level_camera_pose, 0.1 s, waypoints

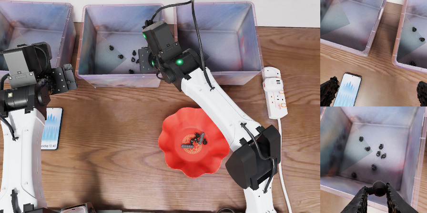R -30 693 427, -36 74 57, 93 23 29, 20. L -295 665 338, -13 77 62, 98 0 21, 89. Camera 914, 1 94 35, 100 -1 0
R493673357464574557593523529020 L426666334487577562598500521089

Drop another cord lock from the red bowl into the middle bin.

R489679367461570560591518537032 L426666334487578562598500521089
